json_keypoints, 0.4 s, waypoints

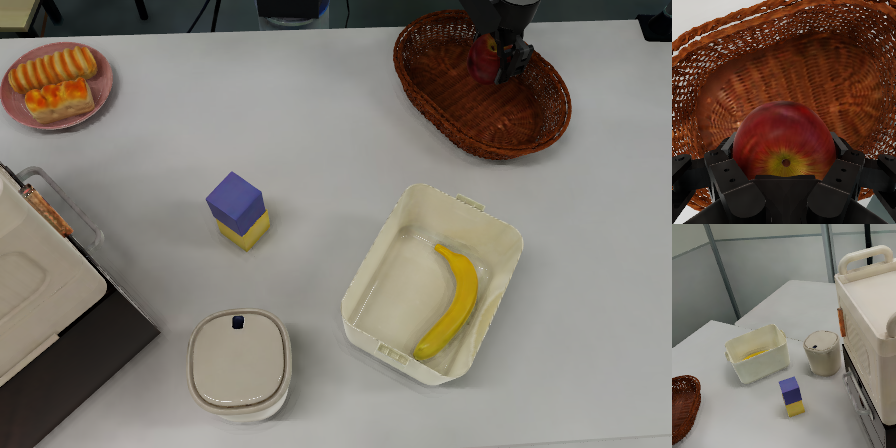R 392 377 116, 0 1 -100, -92 -38 0, 72. Camera 1063 111 862, -43 1 -90, -2 100 2
{"arm": {"points": [391.4, 376.4, 236.0, 433.8, 394.6, 116.1, 349.2, 359.5, 115.8]}}

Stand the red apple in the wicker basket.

{"arm": {"points": [390.9, 374.9, 204.0, 414.8, 385.6, 84.0, 366.5, 365.7, 84.0]}}
